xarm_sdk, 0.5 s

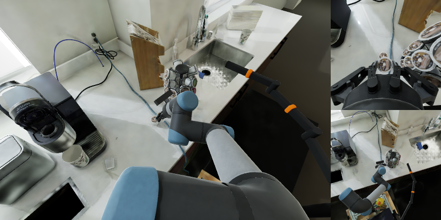R 424 -353 138, 49 -8 -87, -17 -99 0, 46. Camera 151 1 817, 33 -47 -82, -81 -58 0
arm.set_servo_cartesian([424.3, -353.0, 138.1, -179.8, -29.9, -10.0])
arm.set_gripper_position(455)

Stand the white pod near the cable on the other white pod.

arm.set_servo_cartesian([452.4, -351.7, 121.9, -179.6, -29.9, -10.1])
arm.set_gripper_position(57)
